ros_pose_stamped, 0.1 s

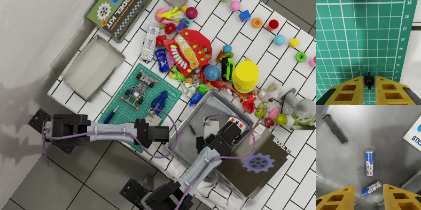R 314 -284 77, 0 1 -100, 57 -82 0, 30. L 198 -60 20, -2 -1 -100, 3 -100 1, 9. Camera 213 -105 1422, 8 5 -100, 60 -80 1
right_pose: {position: {x: 0.3139, y: -0.2837, z: 0.0770}, orientation: {x: -0.954, y: -0.301, z: -0.003, w: 0.002}}
right_gripper: {position: 0.0295}
left_pose: {position: {x: 0.1983, y: -0.0596, z: 0.0199}, orientation: {x: 1.000, y: 0.015, z: -0.008, w: 0.004}}
left_gripper: {position: 0.0094}

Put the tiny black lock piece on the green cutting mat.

right_gripper: {position: 0.0304}
left_pose: {position: {x: 0.1996, y: -0.0635, z: 0.0187}, orientation: {x: 1.000, y: 0.011, z: 0.001, w: 0.001}}
left_gripper: {position: 0.0218}
